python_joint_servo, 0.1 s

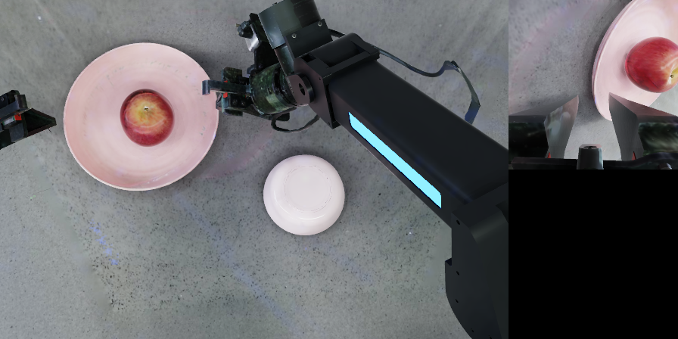R joints 21 142 105 -29 -25 29, 481 21 62, 17 55 -82, 0 83 55, 33. L joints 16 141 103 -47 36 10, 475 288 65, 21 -54 -81, -3 83 -56, 38. Camera 240 12 719, 22 -2 -98, -10 -100 0
right.servo_j([0.363, 2.475, 1.829, -0.498, -0.438, 0.502])
right.gripper.move(0.033)
left.servo_j([0.276, 2.453, 1.792, -0.817, 0.634, 0.169])
left.gripper.move(0.038)

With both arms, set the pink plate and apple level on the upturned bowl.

right.servo_j([0.362, 2.479, 1.829, -0.484, -0.433, 0.511])
right.gripper.move(0.034)
left.servo_j([0.273, 2.460, 1.794, -0.820, 0.636, 0.161])
left.gripper.move(0.037)
